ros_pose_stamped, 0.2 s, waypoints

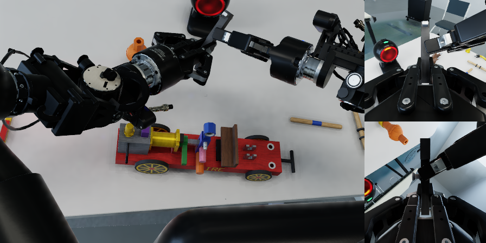R 459 -19 263, 59 74 -32, -34 59 74, 14. L 449 6 243, 58 -76 -30, -76 -64 15, 15. Camera 3 197 883, 41 -18 -89, -9 -98 16
right_pose: {position: {x: 0.4585, y: -0.0191, z: 0.2634}, orientation: {x: -0.004, y: 0.812, z: 0.455, w: 0.366}}
right_gripper: {position: 0.0136}
left_pose: {position: {x: 0.4492, y: 0.0065, z: 0.2430}, orientation: {x: 0.749, y: -0.302, z: 0.507, w: 0.302}}
left_gripper: {position: 0.0145}

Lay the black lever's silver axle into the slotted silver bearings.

right_pose: {position: {x: 0.4585, y: -0.0191, z: 0.2634}, orientation: {x: -0.005, y: 0.811, z: 0.455, w: 0.367}}
right_gripper: {position: 0.0269}
left_pose: {position: {x: 0.4491, y: 0.0063, z: 0.2429}, orientation: {x: 0.749, y: -0.302, z: 0.507, w: 0.302}}
left_gripper: {position: 0.0000}
